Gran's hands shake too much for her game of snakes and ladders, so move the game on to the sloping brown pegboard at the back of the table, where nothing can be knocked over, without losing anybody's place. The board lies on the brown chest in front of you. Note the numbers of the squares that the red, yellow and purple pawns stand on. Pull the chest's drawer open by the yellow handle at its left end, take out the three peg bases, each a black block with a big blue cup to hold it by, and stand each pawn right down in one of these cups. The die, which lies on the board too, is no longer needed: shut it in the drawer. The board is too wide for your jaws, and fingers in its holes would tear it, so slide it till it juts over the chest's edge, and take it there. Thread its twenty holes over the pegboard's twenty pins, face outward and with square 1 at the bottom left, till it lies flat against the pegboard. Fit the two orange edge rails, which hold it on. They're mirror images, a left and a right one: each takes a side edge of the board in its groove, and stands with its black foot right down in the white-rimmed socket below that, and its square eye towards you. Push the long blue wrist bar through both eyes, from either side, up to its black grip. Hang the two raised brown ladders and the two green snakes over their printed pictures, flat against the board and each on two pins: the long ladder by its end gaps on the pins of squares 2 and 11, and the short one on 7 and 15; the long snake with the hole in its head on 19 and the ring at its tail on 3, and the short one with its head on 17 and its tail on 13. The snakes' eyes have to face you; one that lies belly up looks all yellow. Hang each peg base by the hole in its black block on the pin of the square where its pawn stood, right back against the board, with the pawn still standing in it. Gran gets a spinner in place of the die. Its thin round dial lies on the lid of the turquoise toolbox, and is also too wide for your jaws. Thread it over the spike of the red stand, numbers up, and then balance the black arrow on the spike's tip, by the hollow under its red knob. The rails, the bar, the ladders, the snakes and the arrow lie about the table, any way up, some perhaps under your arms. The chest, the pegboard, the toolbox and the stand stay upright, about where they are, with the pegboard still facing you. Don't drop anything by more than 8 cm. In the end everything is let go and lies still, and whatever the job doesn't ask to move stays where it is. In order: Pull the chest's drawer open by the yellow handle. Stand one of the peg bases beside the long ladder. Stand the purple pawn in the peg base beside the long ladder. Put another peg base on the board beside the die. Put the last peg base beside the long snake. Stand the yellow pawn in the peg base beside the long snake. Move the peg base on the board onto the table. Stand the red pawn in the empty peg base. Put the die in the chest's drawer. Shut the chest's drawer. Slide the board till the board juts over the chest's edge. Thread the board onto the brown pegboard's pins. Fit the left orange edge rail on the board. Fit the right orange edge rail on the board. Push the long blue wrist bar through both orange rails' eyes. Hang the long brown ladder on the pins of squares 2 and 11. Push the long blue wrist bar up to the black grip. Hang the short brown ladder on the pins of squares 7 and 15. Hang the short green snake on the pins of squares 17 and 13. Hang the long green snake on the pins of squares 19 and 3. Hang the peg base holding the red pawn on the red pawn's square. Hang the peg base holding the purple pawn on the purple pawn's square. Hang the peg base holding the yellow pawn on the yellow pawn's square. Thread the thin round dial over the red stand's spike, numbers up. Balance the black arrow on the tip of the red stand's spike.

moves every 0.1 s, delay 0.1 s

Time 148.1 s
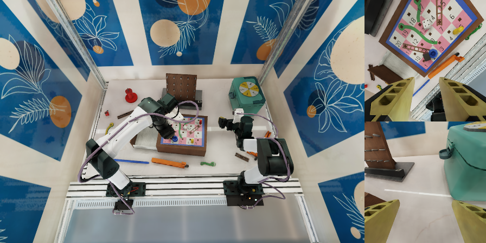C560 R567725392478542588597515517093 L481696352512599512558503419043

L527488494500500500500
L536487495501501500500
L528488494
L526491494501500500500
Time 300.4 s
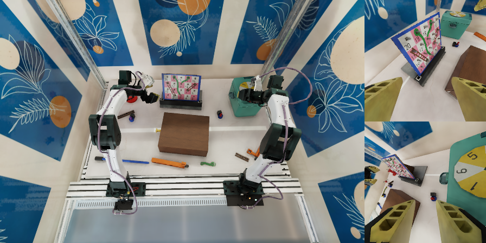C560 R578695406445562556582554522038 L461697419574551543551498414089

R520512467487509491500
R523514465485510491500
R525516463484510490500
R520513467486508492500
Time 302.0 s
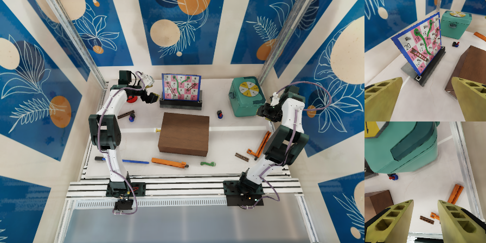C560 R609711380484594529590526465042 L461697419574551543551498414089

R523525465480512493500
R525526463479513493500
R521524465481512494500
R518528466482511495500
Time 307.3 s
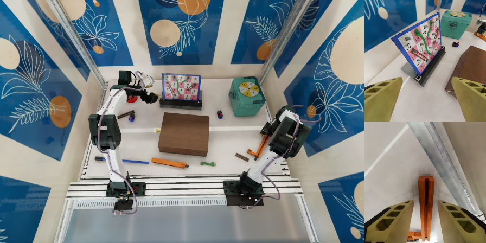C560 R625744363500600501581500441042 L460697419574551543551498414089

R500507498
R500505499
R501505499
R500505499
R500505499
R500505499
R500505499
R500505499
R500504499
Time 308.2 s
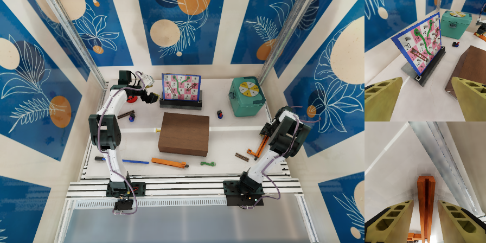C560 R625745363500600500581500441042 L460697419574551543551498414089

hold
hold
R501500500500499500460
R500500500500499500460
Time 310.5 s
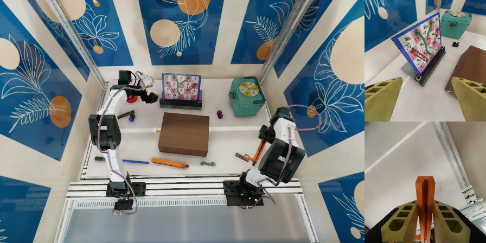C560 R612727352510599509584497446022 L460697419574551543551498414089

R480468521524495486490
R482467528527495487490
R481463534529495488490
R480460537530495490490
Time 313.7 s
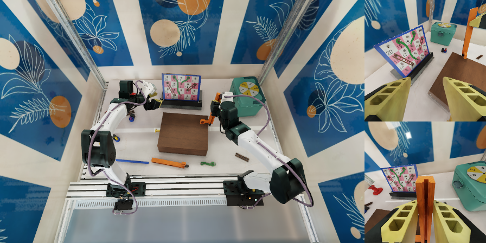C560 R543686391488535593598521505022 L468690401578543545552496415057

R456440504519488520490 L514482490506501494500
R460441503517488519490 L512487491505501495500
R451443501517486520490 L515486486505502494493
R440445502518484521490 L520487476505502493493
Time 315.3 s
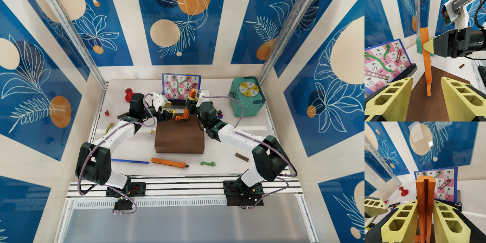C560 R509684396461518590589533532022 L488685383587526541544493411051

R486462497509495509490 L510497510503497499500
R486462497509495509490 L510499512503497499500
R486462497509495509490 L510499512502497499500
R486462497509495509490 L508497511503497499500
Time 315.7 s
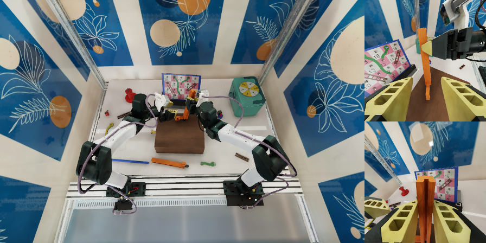C560 R509684396460518590589533532022 L490686383587526541544493411051

R486462497509495509490 L505493511504497499500
R486462497509495509490 L504491511504497499500
R488465497509496509490 L504492510504497499500
R493472498507497507490 L504492510504497499500
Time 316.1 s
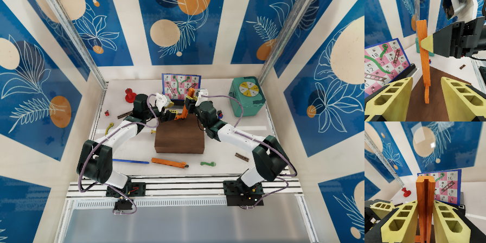C560 R507680396458514590587535535022 L491687383587527541545493411051

R497483499505499505490 L504492510504498499500
R500488499503499503490 L504492509504498499500
R500489500502499503490 L504492509504498499500
R500491499502499503490 L504492509504498499500
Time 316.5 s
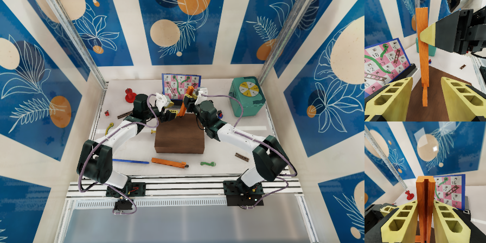C560 R505677396456510589585536538022 L490687383587527542545493411051

R500491500502500502490 L504491509504498499500
R501491500502500502490 L504491509504498499500
R501491500502500502490 L504492508504498499500
R501491500502500502490 L503493507503498499500
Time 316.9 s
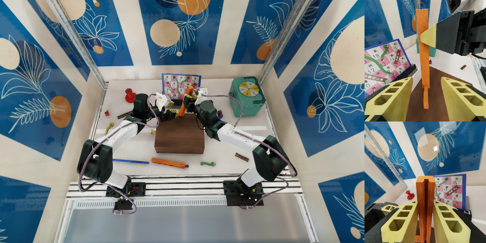C560 R505677396456510589585537538022 L491687384587526542545493411051

R501491500502500502490 L503494507503498499500
R501491500502500502490 L503494507503498499500
R501491500502500502490 L503494507503498499500
R501492500 L503495506503499499500
R501493500 L503495506502499499500
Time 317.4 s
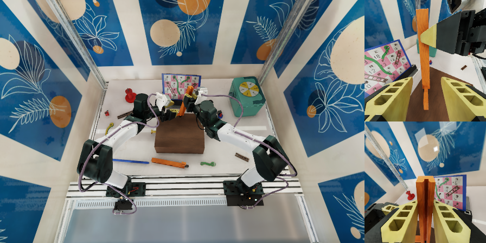C560 R505676396455509589585537539022 L491686384587526543545494411051

R501495500 L503495506502499499500
R502496499 L503495506502499499500
R502497499 L502494506503499499500
R502498499 L502494506503499499500
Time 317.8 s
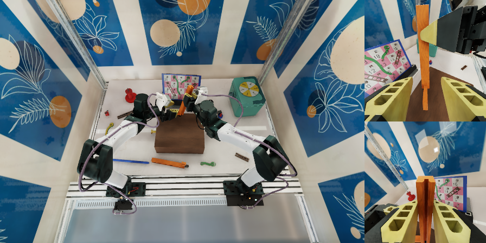C560 R505675396455508589584537539022 L491686384587526543545494411051

R502498499 L503494506503499499500
R502498499 L503494506503499499500
R502498499 L502494506503499499500
R502498499 L502494506502499499500
R502498499 L502494506502499499500
R502498499 L502494506502499499500
R501498499 L502495506502499499500
R501498499 L502495506
R501498499 L502495505
R502498499 L502495504
R502498499 L502495504
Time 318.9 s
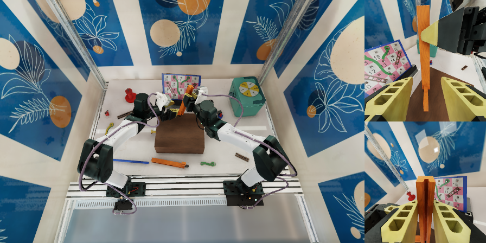C560 R505675396455508589584537539022 L491686385587526543546494411051

R501498499 L502495504
R501499499 L502496504
R501498499 L502496503
R502498499 L501497503
R502498499 L501497503
R501498499 L501498503
R501498499 L501498503
R501498499 L504497505501499499505
R502498499 L507496506500499498505
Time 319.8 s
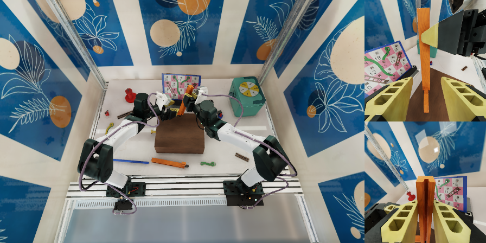C560 R505675396455508589584537539022 L491686385587525543546494411051

R501498499 L509496507
R501498499 L509495507
R501498499 L509495507500499498500
R502498499 L509495507499499498500
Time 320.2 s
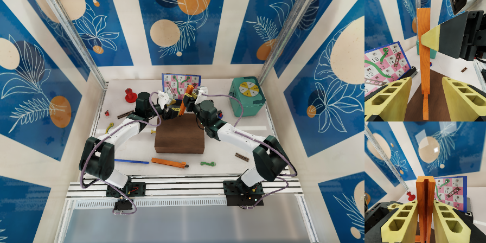C560 R505675396455508589584537539022 L494685386587524542545493411054

R501498499 L506496506
R501499499 L503497505
L501498503
R502499499 L501499503
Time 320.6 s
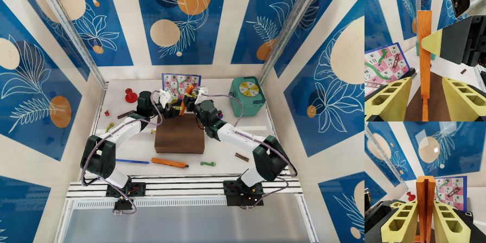C560 R505675396455508589584537539022 L495685387588524542545491411054

R502499499 L501499503
R501499499 L501499503
L501499503
L501498503
L501498502
R502499500 L501498502
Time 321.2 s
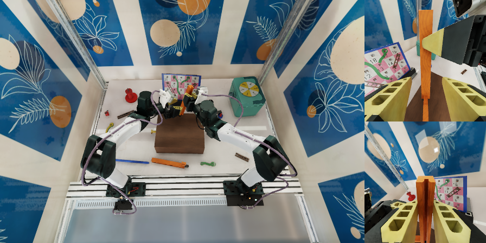C560 R505675396455508589584537539022 L495685387587524542545491411054

R502499500 L501498501
L501498501
L501498501
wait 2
L504500505503499499500
L507502508504499499500
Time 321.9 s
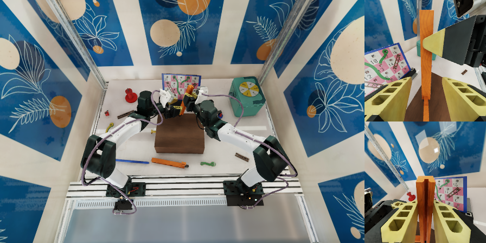C560 R505674396455507589584538539022 L496684388587523543546491412054

L507503507504499499500
L505504505502499499500
L504503502501499500500
L504505501
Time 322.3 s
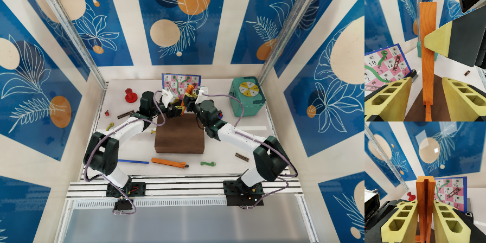C560 R505674396455507589584538539022 L498686389587522544546493412054

L504508500498500501500
L503510501
L502509501
L502506500
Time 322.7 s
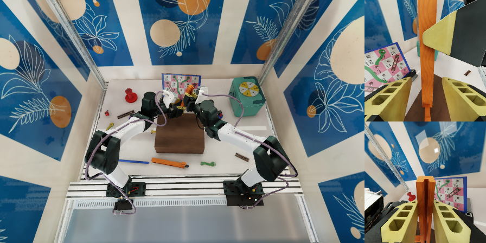C560 R505674396455507589584538539022 L499688390587523543546492412055

L501503500
hold
L499502500
L499503500
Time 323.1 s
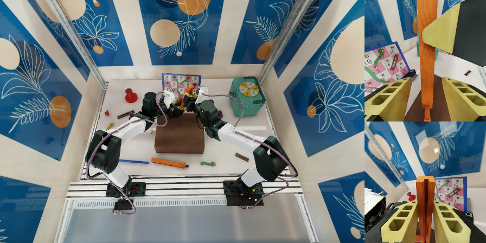C560 R505674396455507589584538539022 L500688390587523544546492412055

L499503499
L499503499
L499503499
L499503499
L499503499
L499503499
L499503499
L499503499
L499503499499501500460
L499503499499501500460
L499503499499501500464
L499503500499500500478
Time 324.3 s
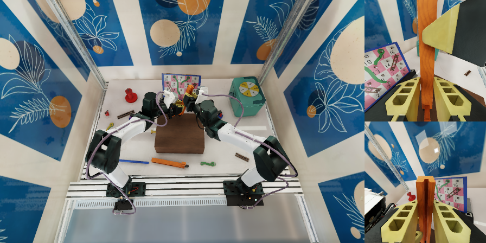C560 R505674396455507589584538539022 L500688390587523543546492412022

L499503500499500500479
L499503499499500500479
L499503500
L499503500
L499503500
L499503499
L499503499
L499503499
L499503500
L499503500
L499503499
L500503499
L499503499
L499503499
L499503499
R500501499500500500514 L500503499
R500501499500500500512 L499503499
R500501500500500500511 L499503499
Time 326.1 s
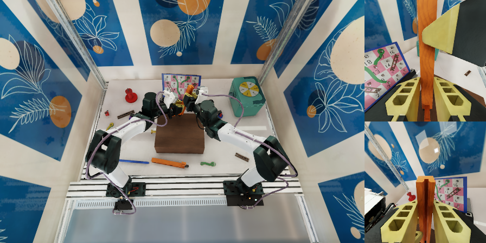C560 R505674396455507589584538539028 L500688390587523543546492412021

L499502499
L500502499
L500502499
R500496499501500501500 L499502499
R502491497502500502500 L499502499
R508491485
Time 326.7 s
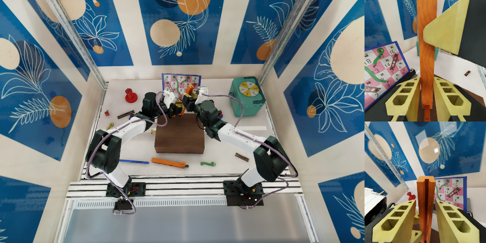C560 R505674395455507589584538539033 L500689390587523543546491412022

R515493474
R517497464499499498500
R514500460498497495500
R510507466496497493500
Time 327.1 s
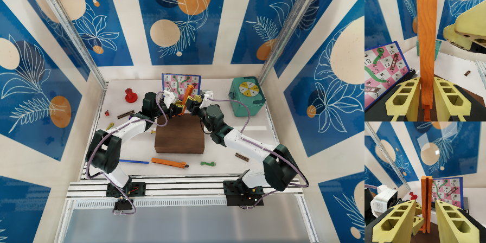C560 R510670387453503588582539542033 L500689390587523543546491412022

R506521469492495486500 L488500510501493501490
R502532471488493479500 L477498520502484501490
R499538471486490474500 L470496528502478501490
R497540469486487472500 L464492533503473501490
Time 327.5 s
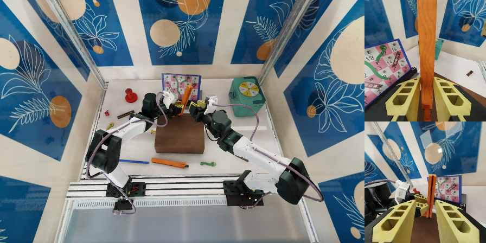C560 R512668377450506586581537545033 L499690391586524546549491413022

R495538470486486471505 L462487535505472501490
R494532470487485472505 L462484534506471500490
R494525470488484473500 L460482532506471500490
R495522470489484474500 L458480531507470500490
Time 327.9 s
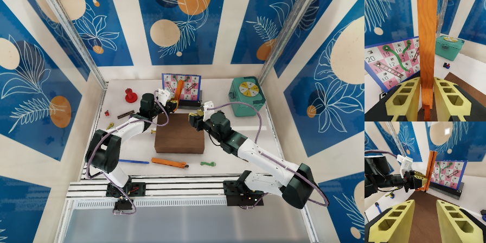C560 R511678368443531576582524552038 L488693401569527567571493430022

R496523470489484474500 L456480530507470500490
R497524469489484474500 L454479528507469499490
R497525470489484474505 L453478527508469499490
R497528471488484473505 L452478526508469499490
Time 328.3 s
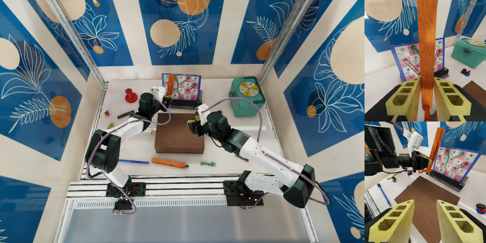C560 R510681360441548565578514561039 L477692409548526584587497451022

R497530472487484472505 L452476527509470499490
R498532471487484472500 L453475529510470498490
R500531470487484472500 L462468536515475495490
R501530470487484472500 L472460542520479493490
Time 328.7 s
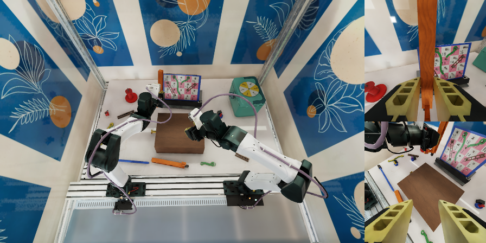C560 R507686352444565551571505571045 L465691416524523594597500476022

R502528471488484472500 L482469539518486494490
R503528470488484472500 L488480532514490495490
R504528470487484472500 L491496523507494497490
R505527470487484472500 L492506518503495499490
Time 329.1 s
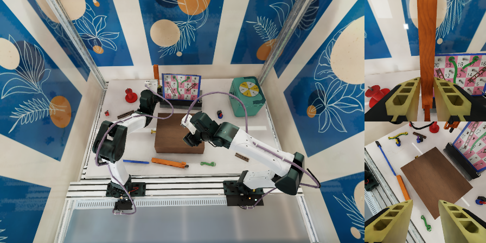C560 R505691345453580537561499580045 L461691426512514598599499488022

R507522477490488478500 L493498514503496499490
R509520477491488479500 L494498512503496499490
R509518478491489480500 L495496512503497499490
R506517479491488481500 L495499512502497499490
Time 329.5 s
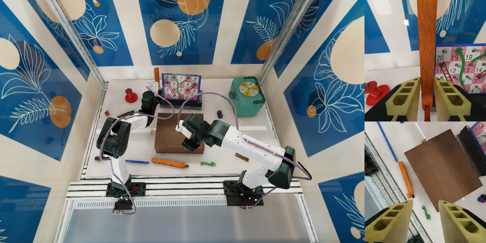C560 R504696339463589526552497586045 L460699427511518598599500489022

R507515483492491484500 L495495511503497499490
R510512487494493487500 L495493510503497499490
R510509491495495489500 L495492510503497499490
R508507492496495491500 L495492510503497499490
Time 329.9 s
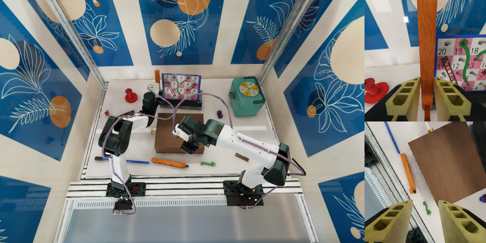C560 R504698336468593520547496588045 L460704428510521597599501489022

R507507493496496491500 L495494511503497499490
R506507493496496491500 L495493511503497499490
R506507494497496491500 L494492511503497499490
R506507494497496492500 L495491510504497499490
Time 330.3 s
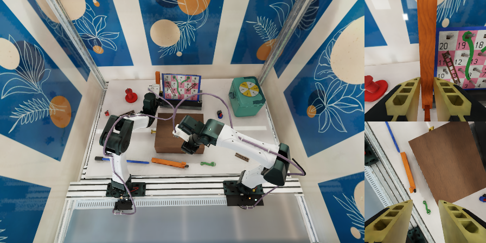C560 R504698336469593520546496589045 L460707428510524597599501489022

R506508494497496492500 L495489510504497499490
R506508494497496492500 L495487510504497499490
R506508494497496492500 L495485510505497499490
R506508494497497492500 L495484510505497499490
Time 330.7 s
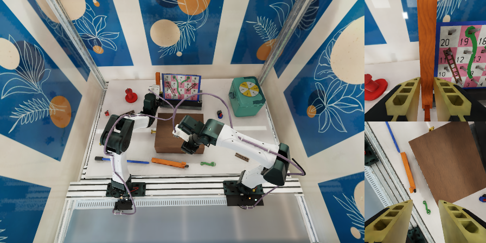C560 R504698336469593520546496589045 L460709428510525596599501489022

R506508494497497492500 L495484510505497499490
R506507494497497492500 L495484510505497499490
R506505495497497493500 L495483510505497498490
R506505495497498493500 L495483510505497499490
